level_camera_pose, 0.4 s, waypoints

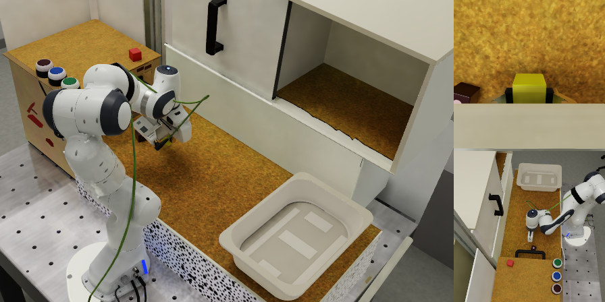R -134 1190 1439, -1 100 3, 72 3 -70, 36. Camera 1258, 4 65 75, 100 -6 0
R467797610499600503572503430036

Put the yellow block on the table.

R468805611500600500574500433000
